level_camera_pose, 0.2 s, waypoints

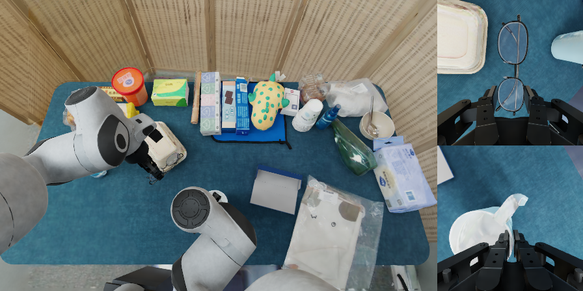R -35 749 70, 4 100 7, -59 8 -80, 5. L -200 717 193, 25 94 -24, 68 -35 -64, 36. Camera 845, 0 93 37, 100 0 0
R491687267504600507441508420005 L450679298525594476568465436036

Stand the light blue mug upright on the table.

R491687267504600507441508420036 L450679298525594476568465436000
